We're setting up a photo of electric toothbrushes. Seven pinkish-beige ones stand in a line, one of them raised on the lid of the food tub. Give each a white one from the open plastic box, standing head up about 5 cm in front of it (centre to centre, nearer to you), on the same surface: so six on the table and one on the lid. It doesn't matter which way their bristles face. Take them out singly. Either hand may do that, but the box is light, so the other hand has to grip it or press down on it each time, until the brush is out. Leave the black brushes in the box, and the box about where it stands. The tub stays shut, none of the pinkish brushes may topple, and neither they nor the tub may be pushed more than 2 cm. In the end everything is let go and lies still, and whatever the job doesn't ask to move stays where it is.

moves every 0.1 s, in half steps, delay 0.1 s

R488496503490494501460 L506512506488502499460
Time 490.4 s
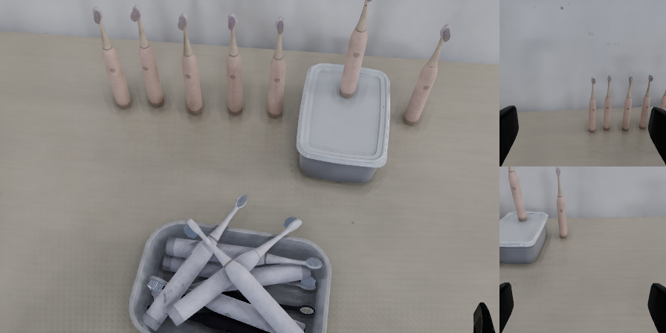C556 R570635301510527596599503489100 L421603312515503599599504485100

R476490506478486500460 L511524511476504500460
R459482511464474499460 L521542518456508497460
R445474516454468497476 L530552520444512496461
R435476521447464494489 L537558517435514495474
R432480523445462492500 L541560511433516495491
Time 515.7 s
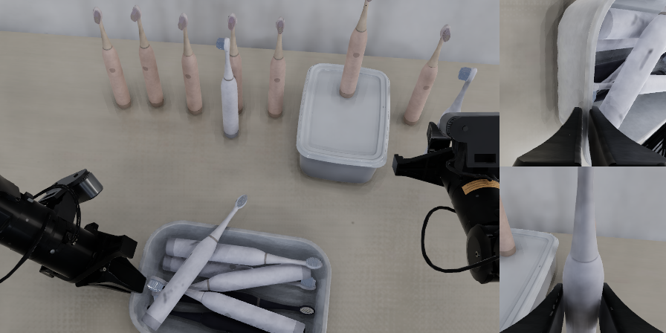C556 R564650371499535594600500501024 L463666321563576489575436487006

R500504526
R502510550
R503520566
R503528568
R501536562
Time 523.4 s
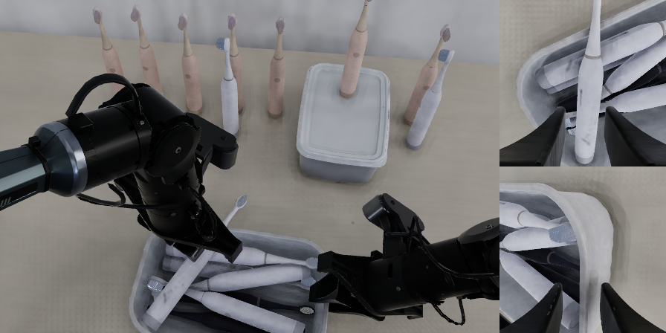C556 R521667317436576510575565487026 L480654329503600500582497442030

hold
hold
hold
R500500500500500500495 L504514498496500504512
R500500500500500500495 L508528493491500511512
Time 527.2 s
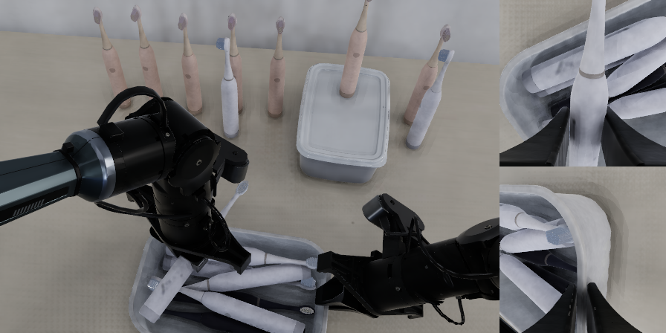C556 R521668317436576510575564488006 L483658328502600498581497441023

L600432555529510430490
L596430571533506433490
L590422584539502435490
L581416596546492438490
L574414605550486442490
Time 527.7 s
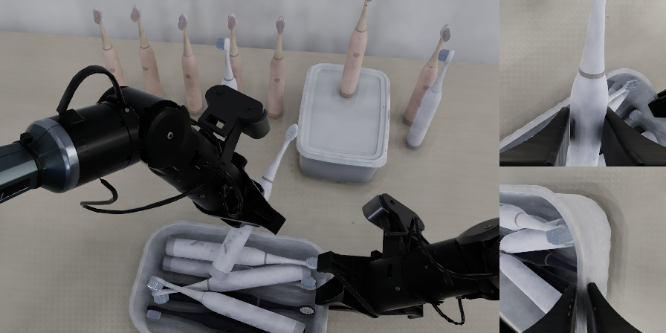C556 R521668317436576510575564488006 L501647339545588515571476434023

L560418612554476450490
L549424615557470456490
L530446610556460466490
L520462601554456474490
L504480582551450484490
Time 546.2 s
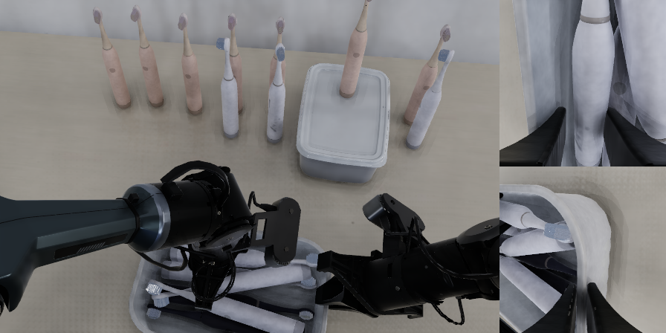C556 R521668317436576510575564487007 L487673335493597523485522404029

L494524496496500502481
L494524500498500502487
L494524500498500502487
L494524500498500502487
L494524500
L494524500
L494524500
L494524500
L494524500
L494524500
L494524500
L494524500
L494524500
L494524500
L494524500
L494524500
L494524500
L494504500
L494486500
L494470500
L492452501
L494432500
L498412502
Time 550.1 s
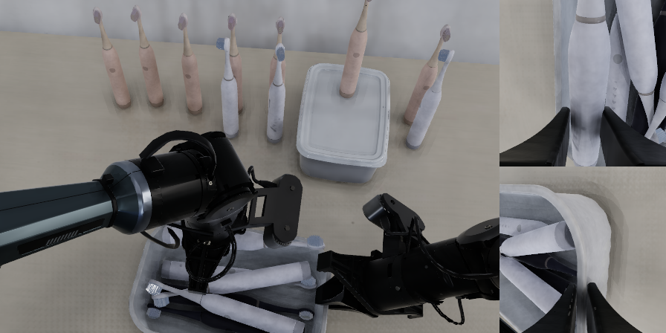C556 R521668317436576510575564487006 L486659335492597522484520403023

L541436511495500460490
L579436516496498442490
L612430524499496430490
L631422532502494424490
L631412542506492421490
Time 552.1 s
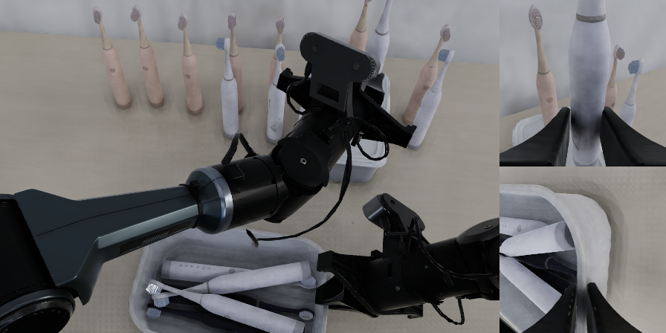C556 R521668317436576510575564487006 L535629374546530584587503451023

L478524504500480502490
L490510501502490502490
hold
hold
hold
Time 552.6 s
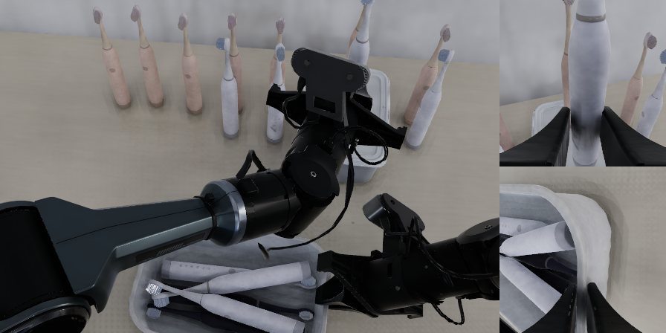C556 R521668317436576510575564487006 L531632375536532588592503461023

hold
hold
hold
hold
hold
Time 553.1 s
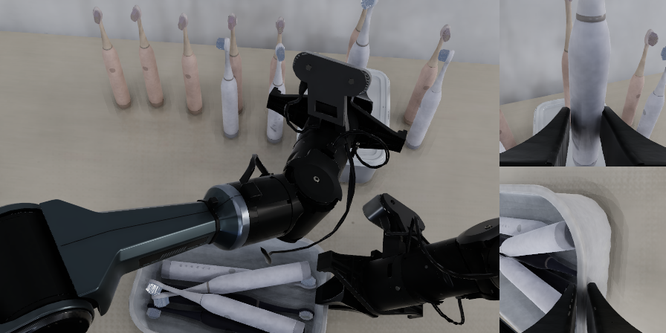C556 R521668317436576510575564487006 L531633375535531588592504462023

hold
hold
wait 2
L505520512
L510540523498498500490
L512554533
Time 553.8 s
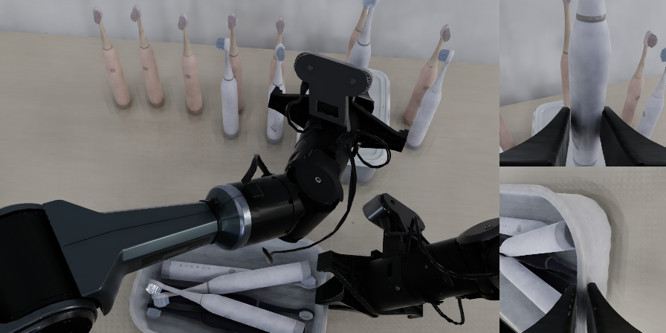C556 R521668317436576510575565487006 L532634375535531588592504462023

L513560539
L510556547
L510548551
L509540543
L506534532
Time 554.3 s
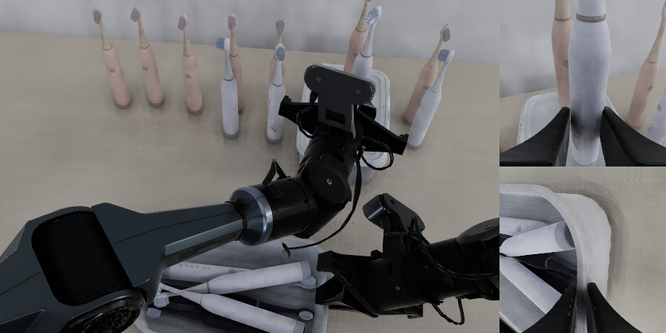C556 R521668317436576510575565487006 L535646383534531589593504463023

L503526518
L501520510
L500512506
L500506506
L498506506
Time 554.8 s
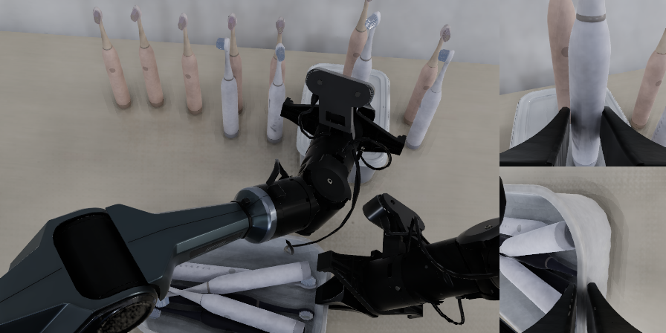C556 R521668317436576510575565487006 L536650385534531589593504463023

L498506506
L498506504
L496506504
L496504504
L498506502
L498506502
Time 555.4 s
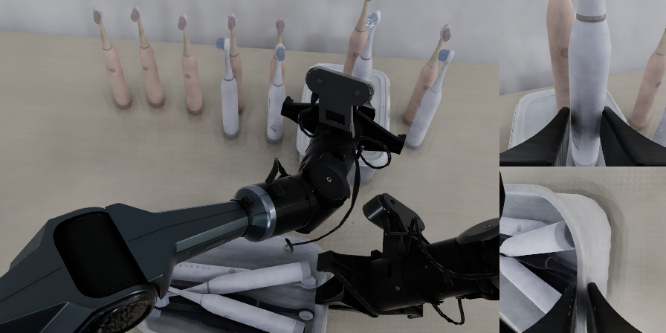C556 R521668317436576510575565487006 L536650386535531589593504462023

L498504500
L498504500
L498504500
L498504500
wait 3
L498502500498500500520
L498502500498500500520
L500502500498500500513
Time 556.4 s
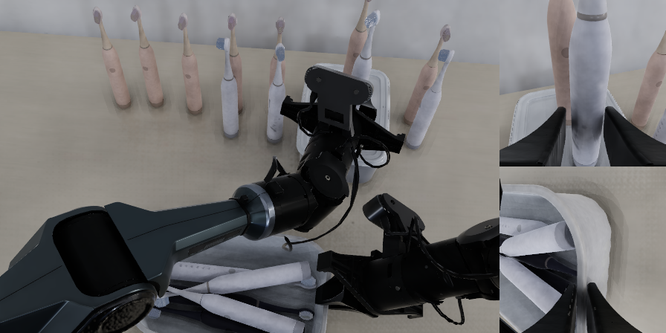C556 R521668317436576510575565487006 L536650386535532588593504462035

hold
L504496498
L504494498
L504494498
L501492488
L497492482
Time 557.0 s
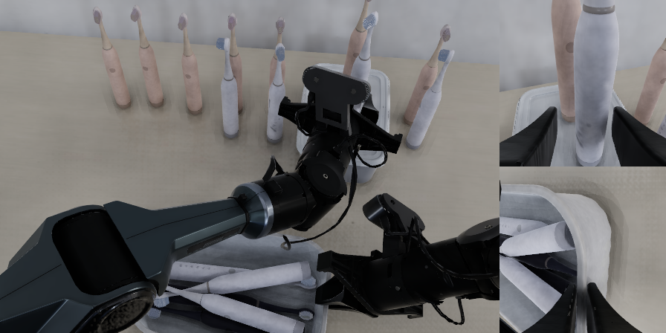C556 R521668317436576510575565487006 L535651386534533588593504463042

L487482463
L484470443502500496500
L496430422497506480500
L511396411489512463500
L530382418478520447500
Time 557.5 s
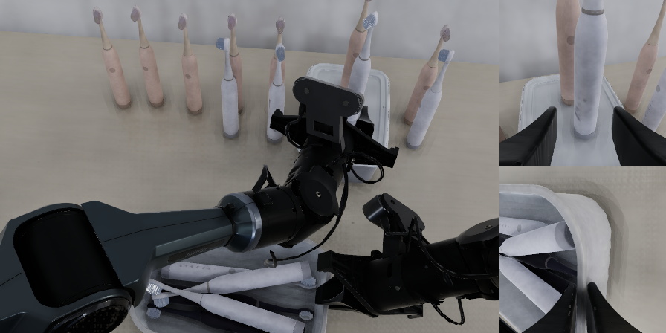C556 R521668317436576510575565487006 L533646377537534586592498461042

L545386424467528436500
L547406430457532437500
L543422433449532440500
L529436438442530448500
L519440438436530455500
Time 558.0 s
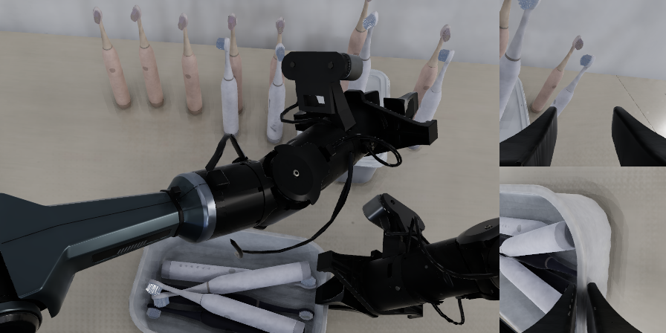C556 R521668317436576510575565487006 L542623361566532568572449454042

L505450435429526465500
L497454434426524471500
L479468433418516482500
L465476434419512494500
L449490438418502504500
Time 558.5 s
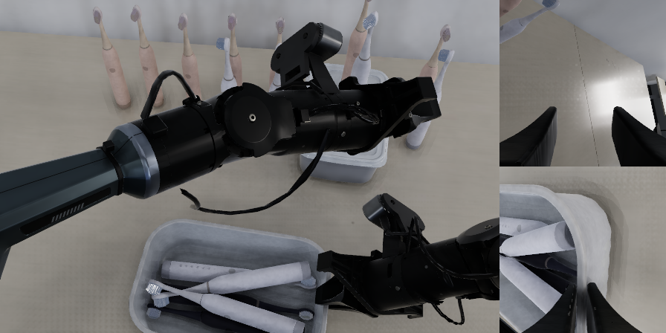C556 R521668317436576510575565487006 L542615348583543536552417481042

L437502440419494512500
L426516445419484522500
L418526448422478528500
L414536452426470534500
L413544456430464535500
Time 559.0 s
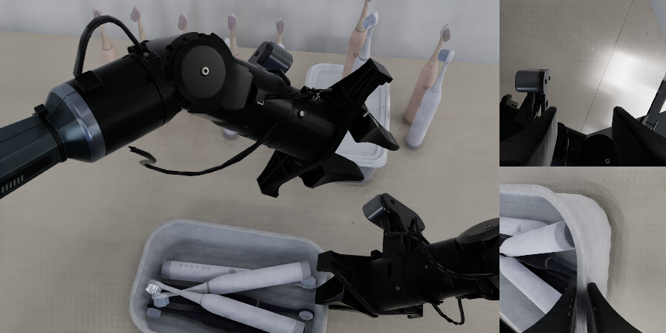C556 R521668317436576510575565487006 L528617335574566510561427533042

L417556456435458539500
L419566456439454543500
L428590449441450546500
L434608443443448548500
L441622436447448548500
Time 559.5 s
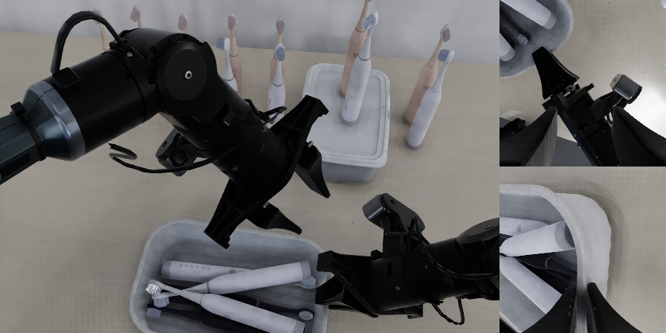C556 R521668317436576510575565487006 L512629326551586495558469575042

L447632428452450550500
L457628435463460543500
L464620447473468536500
L480592467484480523500
L493572484493486513500
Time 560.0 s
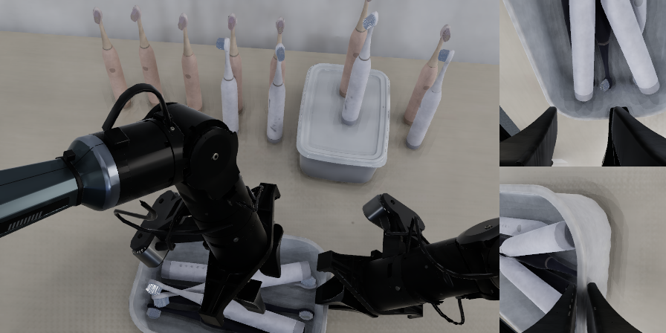C556 R521668317436576510575565487006 L502652313528594481537508593042

L500546494498492506500
L500526498
L500516498
L500512496
L500512496
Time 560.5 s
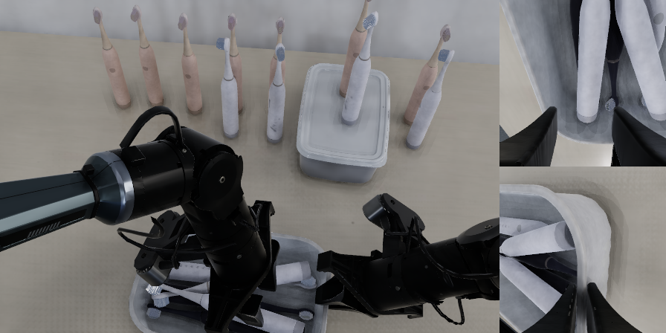C556 R521668317436576510575565487006 L502657312526595481533510594042

L498512496
L498512498
L498508500
L500504500
hold
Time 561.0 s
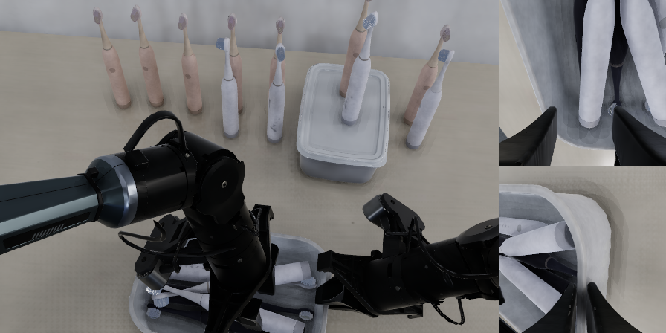C556 R521668317436576510575565487006 L501659311525595481532511594042

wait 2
L492512505506500494500
L487524511511500487500
L487538513515500485500
L495542514515498483500
L507540514511498485500
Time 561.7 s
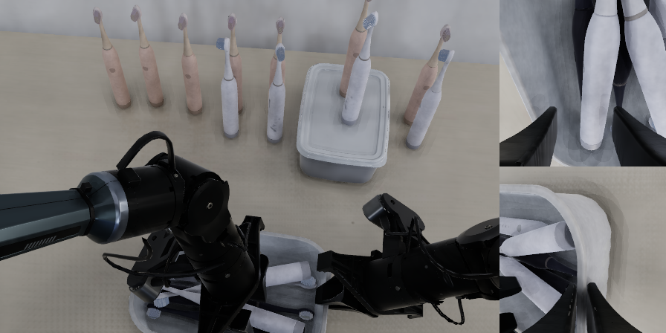C556 R521668317436576510575565487006 L499666311528595485533505594042

L515538509505498490500
L515528507502498494500
L512520503
L506510504
L504502502
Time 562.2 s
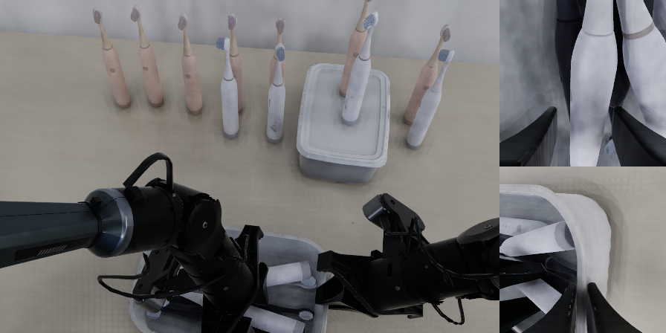C556 R521668317436576510575565487006 L500673312532594489532501595042

L504498500
L504498500
L504498500
L504498500
hold
hold
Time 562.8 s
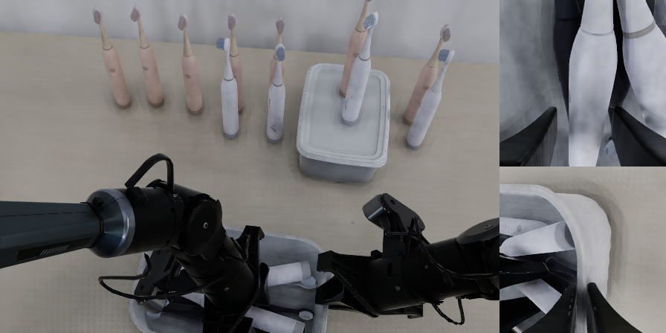C556 R521668317436576510575565487006 L501673312533594488532501595042

hold
hold
L500500502500500500468
L500500502500500500468
L500500502500500500483
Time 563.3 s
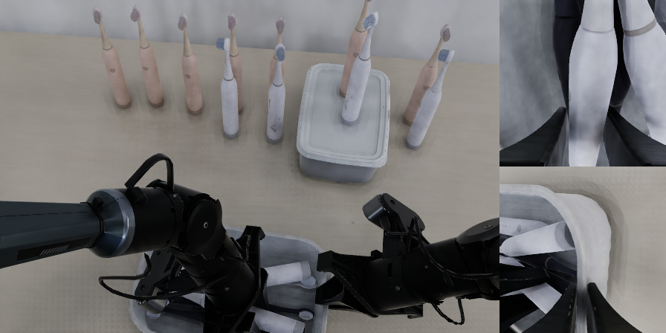C556 R521668317436576510575565487006 L501673312533594488532501595026

L500500502500500500487
L500500502500500500487
L500500500500500500487
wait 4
L500486500
L500472500
L500444500
L500418500
L483402537522510494490
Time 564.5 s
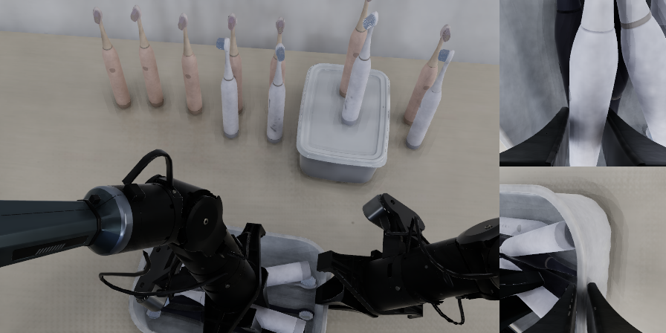C556 R521668317436576510575565487006 L501669312533594488532501595024

L465402575539520491490
L444422610560530492490
L429442630572536495490
L422458632578540502490
L417466628581542508490
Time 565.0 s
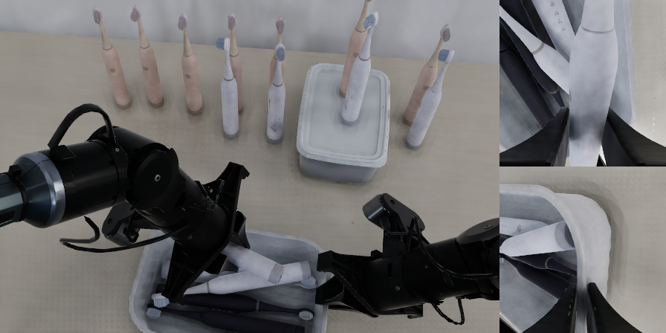C556 R521668317436576510575565487006 L493655329538592510546472584024

L419470622579542514490
L419472620582540518490
L422476616580540526490
L426478614580540530490
L432482609581538536490
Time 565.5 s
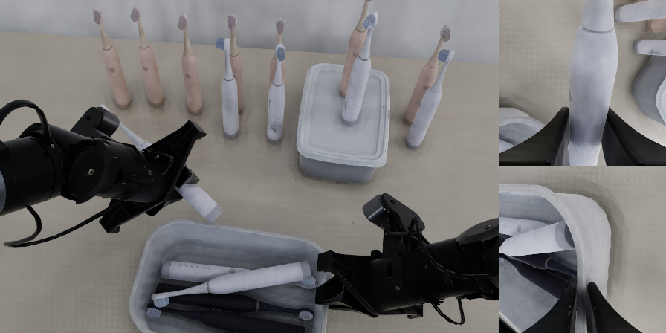C556 R521668317436576510575565487006 L476653353536582545570445545024

L436488605579538540490
L441496595577536544490
L444500586576536549490
L447500576574534551490
L451498566574532553490
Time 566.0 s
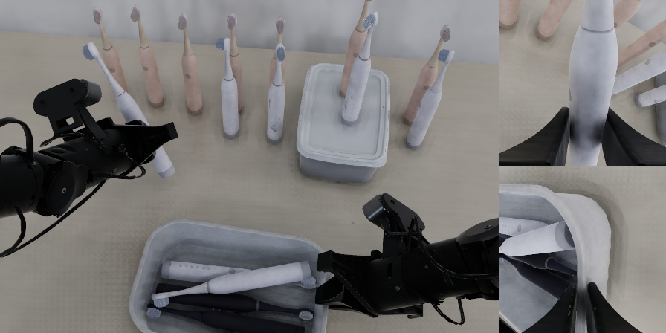C556 R521668317436576510575565487006 L462655372531561573591458497024

L460492549568528547490
L465486537561524544490
L476482524547518533490
L483480515536514523490
L493480509523508512490
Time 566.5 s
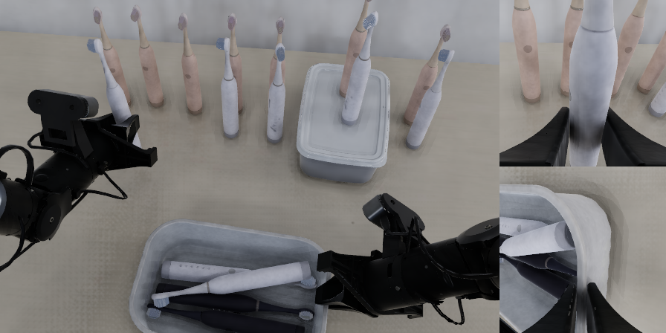C556 R521668317436576510575565487006 L454657380529540587595493471024

L498482504514504505490
L502484502510504501490
L502486502506502500490
L502486502
L502488502
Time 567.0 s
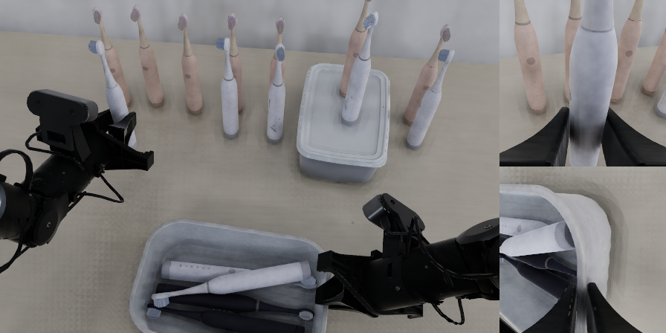C556 R521668317436576510575565487006 L453657381530536588595499468024

L502488502
L502490502
L500492500
L500494500
L500496500
L500494500
L500496500
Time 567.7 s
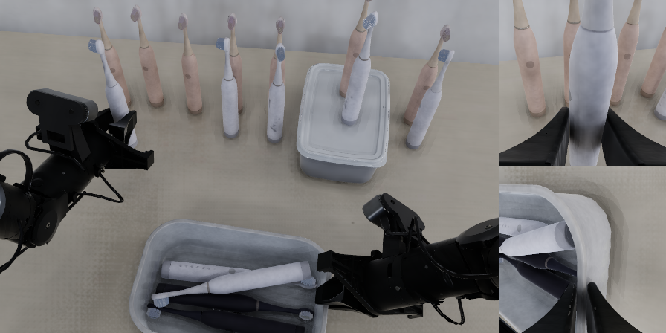C556 R521668317436576510575565487006 L453656381531535589595499468024

hold
hold
hold
L508504521
L515510543502500502490
L521520561
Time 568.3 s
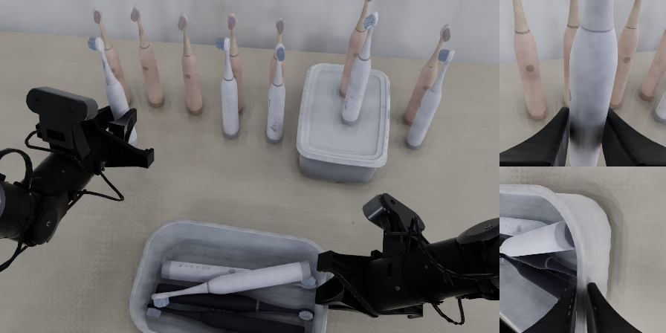C556 R521668317436576510575565487006 L454655383531534589595499468024

L521534565
L520546559
L520552553
L515550539
L510546527
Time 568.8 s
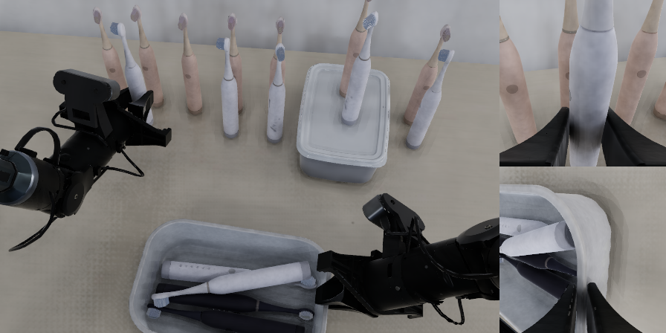C556 R521668317436576510575565487007 L458660395531532589594500467024

L507538516
L505530510
L504520506
L504512504
L504506504
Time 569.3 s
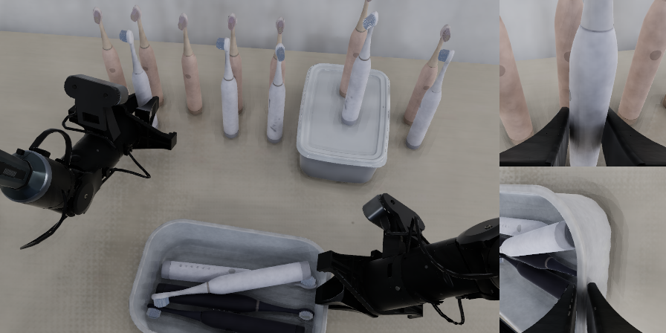C556 R521668317436576510575565487007 L459666397531534589594500467024

L504504506
L504504504
L504504504
L502504504
L500504502
hold
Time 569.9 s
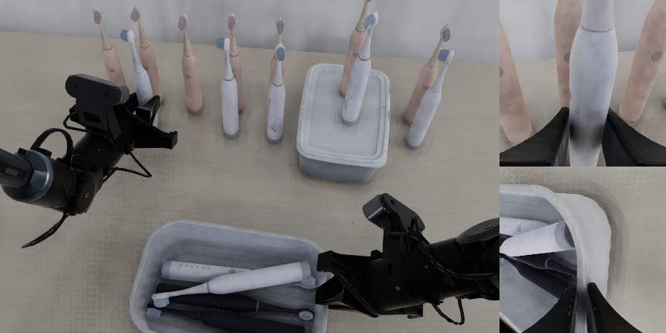C556 R521668317436576510575565487007 L459666397531534589594500467024

hold
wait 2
L500502500500500500519
L500502500500500500519
L500502500500500500512
hold
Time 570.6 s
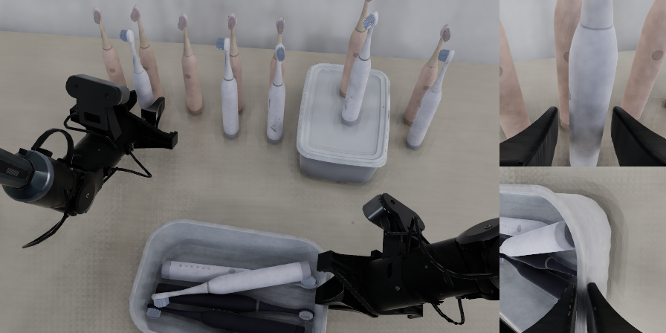C556 R521668317436576510575565487007 L459667397531534589594500467041

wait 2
L497496490
L493494480
L487482457498500498500
L484468441496498496500
L497454432478492478500
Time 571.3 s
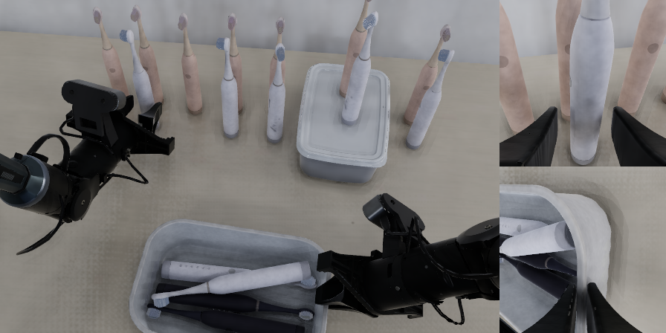C556 R521668317436576510575565487007 L458666393531535589595500467041

L513450431461484457500
L529464430446478444500
L535484427438474442500
L534500423434470443500
L532504419434468445500
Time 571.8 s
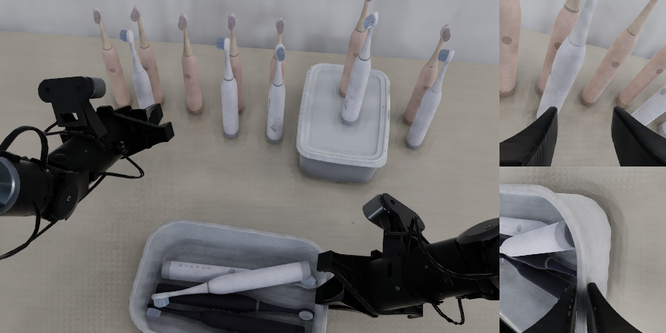C556 R521668317436576510575565487007 L461656381532548582592465485041

L532502415434466447500
L534500413434464449500
L533498409432462453500
L535494407432460455500
L535494405433458459500
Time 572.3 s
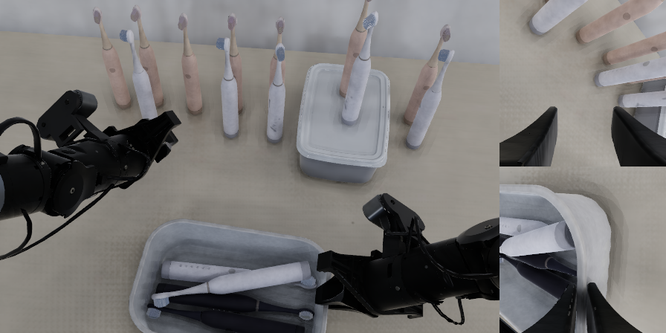C556 R521668317436576510575565487007 L468655365534569564572437530041

L537494401433456461500
L539496399431456465500
L539498399432458471500
L545502400430458475500
L551506402430456475500
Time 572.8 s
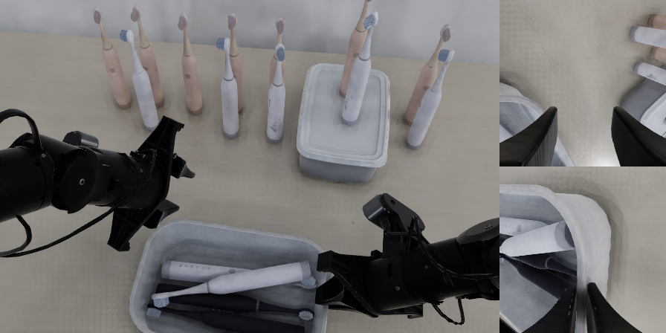C556 R521668317436576510575565487007 L477654347537584540539447575041

L566518411428456479500
L576532416426456481500
L575540426429462487500
L569542431435468491500
L552532442450476496500
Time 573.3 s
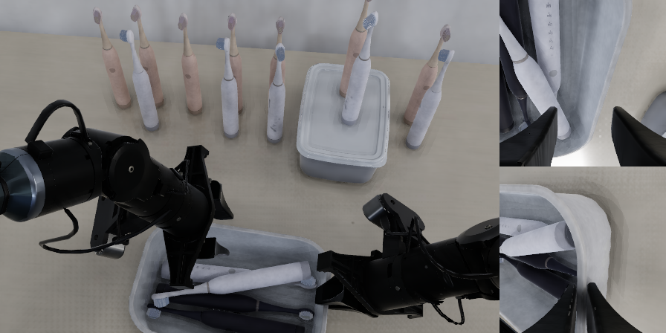C556 R521668317436576510575565487007 L491657333542590512506484598041

L538524451460482499500
L520514466474490502500
L506508475484496501500
L499506480490500503500
L497506482492502503500
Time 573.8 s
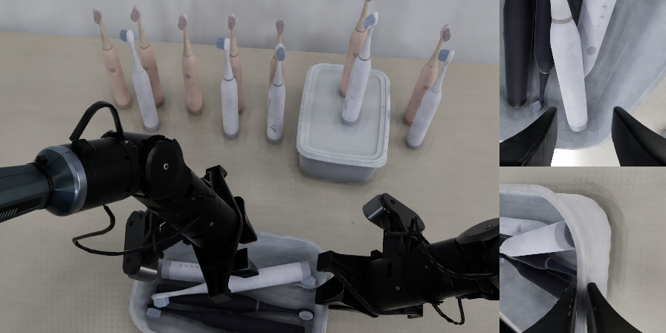C556 R521668317436576510575565487007 L498660328544590501494501600041

L497506482492502503500
L495506482492502503500
L497506486494502502500
L497504490
L498504494
